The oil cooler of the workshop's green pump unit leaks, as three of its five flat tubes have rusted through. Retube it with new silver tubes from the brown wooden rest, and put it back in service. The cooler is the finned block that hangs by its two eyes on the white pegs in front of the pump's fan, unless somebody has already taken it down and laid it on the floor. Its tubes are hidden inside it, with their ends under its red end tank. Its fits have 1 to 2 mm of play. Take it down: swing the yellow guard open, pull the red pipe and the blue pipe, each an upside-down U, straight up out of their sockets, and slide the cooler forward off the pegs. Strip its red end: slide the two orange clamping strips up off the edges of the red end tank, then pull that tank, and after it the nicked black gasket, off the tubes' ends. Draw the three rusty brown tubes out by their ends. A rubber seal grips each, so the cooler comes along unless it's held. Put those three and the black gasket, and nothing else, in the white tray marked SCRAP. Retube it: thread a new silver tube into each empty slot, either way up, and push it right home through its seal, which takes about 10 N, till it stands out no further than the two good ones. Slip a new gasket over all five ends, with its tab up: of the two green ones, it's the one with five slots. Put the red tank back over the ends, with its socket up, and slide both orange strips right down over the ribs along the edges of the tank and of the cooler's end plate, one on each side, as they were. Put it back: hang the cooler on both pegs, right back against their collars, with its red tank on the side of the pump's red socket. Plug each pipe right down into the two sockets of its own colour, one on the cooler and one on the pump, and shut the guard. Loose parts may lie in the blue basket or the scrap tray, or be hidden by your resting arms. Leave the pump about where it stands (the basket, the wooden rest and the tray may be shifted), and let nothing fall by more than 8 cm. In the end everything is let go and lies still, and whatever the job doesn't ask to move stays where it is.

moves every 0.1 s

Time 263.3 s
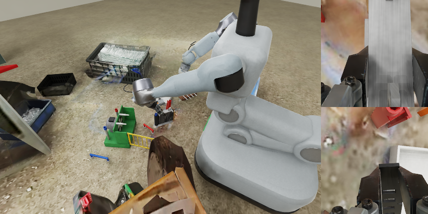C545 R530739523470593478406475522015e622612555 L509752475553582523539501408029e483629394

R490502509507493497490
R486501510508492497490
R489500507505494498490
R489501506505494498490
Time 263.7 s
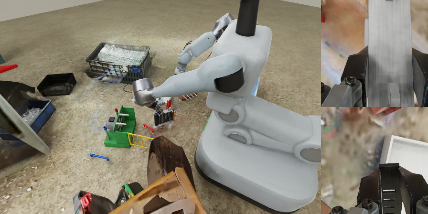C545 R526740527476596484403478510015e616614555 L509752475553582523539501408029e483629394

R489502507507493497490
R485501507508492497490
R489501506505494498490
R489502505505495498490
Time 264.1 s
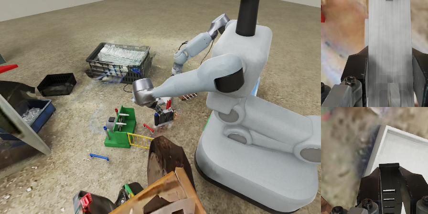C545 R522741529481598491402481499015e608615555 L509752475553582523539501408029e483629394

R489503506507493497490
R484502504508492497490
R488501504506494498490
R489502504505494498490
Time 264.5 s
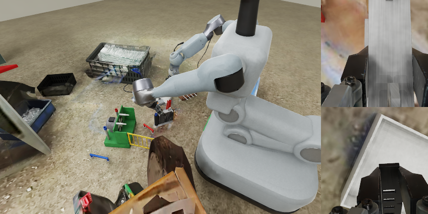C545 R518742531485599497402485489015e601616554 L509752475553582523539501408029e483629394

R488504505506493497490
R484503503507492498490
R487502503506494498490
R490503504505494498490
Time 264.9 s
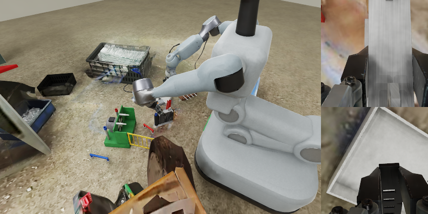C545 R513743533489599506403491477015e592617552 L509752475553582523539501408029e483629394

R488503504506494498490
R489502503506494498490
R489502502505495498490
R491502504504496498490
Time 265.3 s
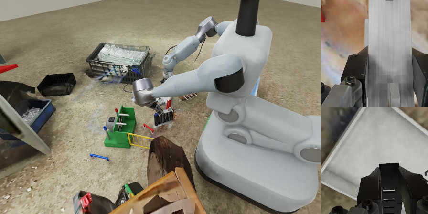C545 R509744534491599512405496469015e586618550 L509752475553582523539501408029e483629394

R492504502503496499490
R494505502503497499490
R497506501
R497505500501499499490
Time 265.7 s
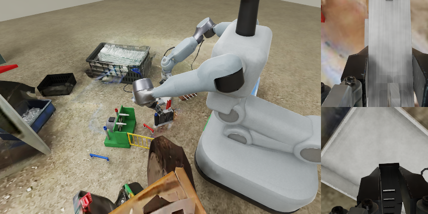C545 R507746535492599515406498466015e583618549 L509752475553582523539501408029e483629394

R498506501501498499490e492499497
R497505500
R497504501501499500490
R496503500502499500490
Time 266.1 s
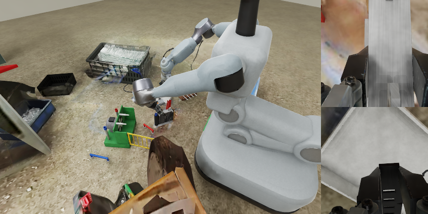C545 R507748535493598517406499465015e580619548 L509752475553582523539501408029e483629394

R496504499
R497505499501498499490
R498505501
R498505500501498500490
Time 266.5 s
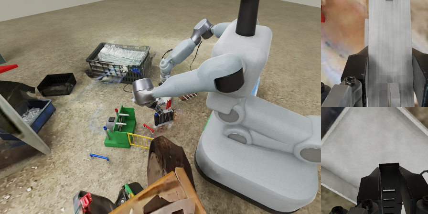C545 R505750536493598518407500463015e578620547 L509752475553582523539501408029e483629394

R498505500
R498506499501499499490
R498504499
R499502499
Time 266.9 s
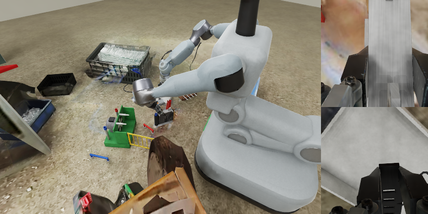C545 R505751536493598519407501462016e577621546 L509752475553582523539501408029e483629394

hold
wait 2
R501507499
R500512499
R501514500
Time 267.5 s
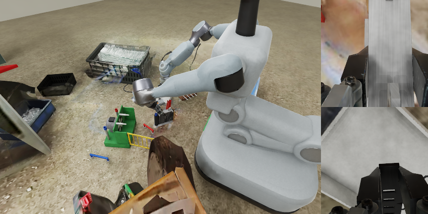C545 R505754536494598519408501462016e576622545 L509752475553582523539501408029e483629394

R500512501
R500511501
R500510500
R500509500
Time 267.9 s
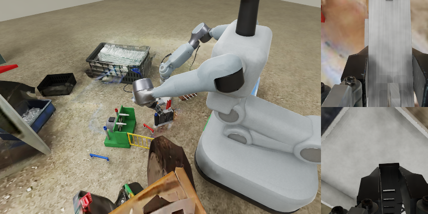C545 R505758536494598519408502462016e575624543 L509752475553582523539501408029e483629394

R500508500
R500507499
R500505499
R499505500
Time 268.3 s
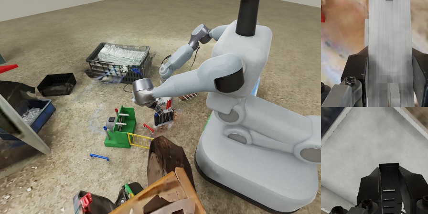C545 R505761536494598519408502462016e574626542 L509752475553582523539501408029e483629394

R499505500
R500505500
R500505499
R499505499
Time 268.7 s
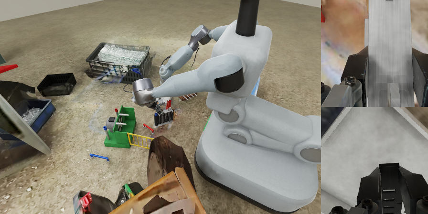C545 R505763536494598519408502462016e574627542 L509752475553582523539501408029e483629394

R499505499
R499505500
R500505500
R500505499
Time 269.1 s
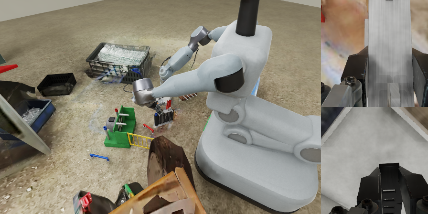C545 R505764536494598519408502462016e574628541 L509752475553582523539501408029e483629394

R499506499
R499506499
R499504500
R500502500500499500516
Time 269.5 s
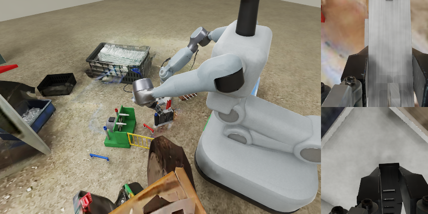C545 R505766536494598519408502462016e573629540 L509752475553582523539501408029e483629394

R499500499500499500516
R499500499500499500513
hold
hold
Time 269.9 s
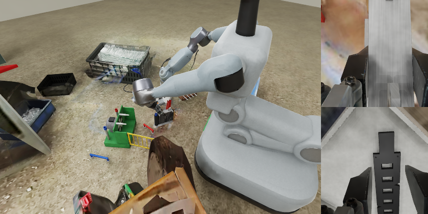C545 R505767536494598519408502461030e573629540 L509752475553582523539501408029e483629394

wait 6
R500494500
R500488500
R501484501
R501484500500501501500
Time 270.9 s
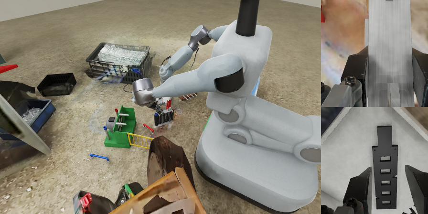C545 R505762536493598520408502460030e574627542 L509752475553582523539501408029e483629394

R500485499
R501485498
R500488499
R504491496497504501491
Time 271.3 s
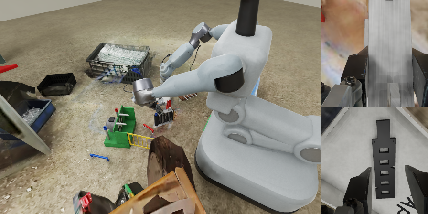C545 R505757535493598519408501461029e576624544 L509752475553582523539501408029e483629394

R509492493494507502491
R511492493493508503493
R509493492494506502500
R511497490494507502500
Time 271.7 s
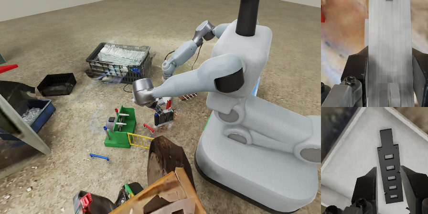C545 R509754533491599512405495471021e583622548 L509752475553582523539501408029e483629394

R512500489493508503500
R515502490492509503500
R510501492495506502500
R509501492495506502500
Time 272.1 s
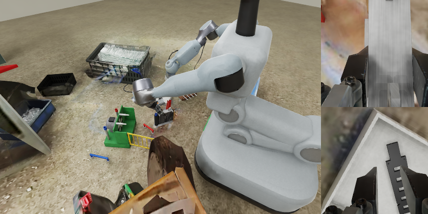C545 R513755531488599505403490480021e589622549 L509752475553582523539501408029e483629394

R510501489493508502500
R515502492492509502500
R509501494495506502500
R510501493495506502500
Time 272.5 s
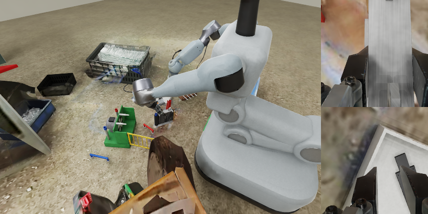C545 R516755527485599497402484492021e596623551 L509752475553582523539501408029e483629394

R510500489493508503500
R515501491493509502500e518497504
R510501493495506501500e511497503
R510501493495505502500
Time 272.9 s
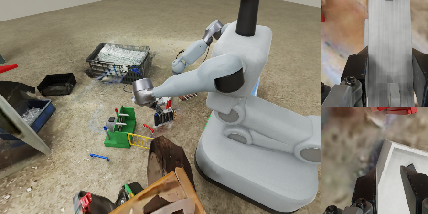C545 R520755524480598490402481503021e601622552 L509752475553582523539501408029e483629394

R511501491493507503500
R516502490492509502500
R510500493495506502500
R509500493495506502500
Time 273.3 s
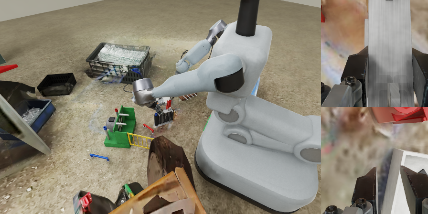C545 R523755521476596484404478515021e608623552 L509752475553582523539501408029e483629394

R510500489493508503500
R514501489492509503500
R510501493495505501500
R508501493495505501500
